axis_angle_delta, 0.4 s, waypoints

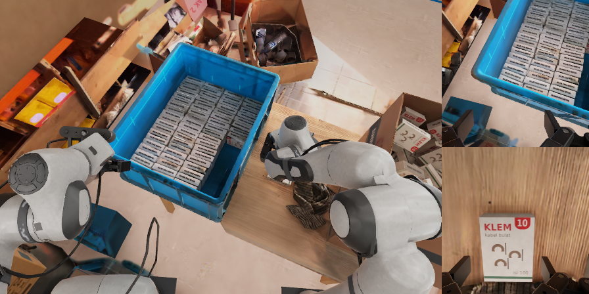R 514 -211 49, -4 -8 -100, 95 -30 -1, 88. L 348 364 391, 47 0 -88, -1 -100 -1, 88. Camera 21 27 1152, 47 2 -88, 7 -100 1

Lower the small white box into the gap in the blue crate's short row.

right position: 0.2 0.2 -3.9; rotation: -0.24 -0.67 0.70 0.3; gripper: 8.8
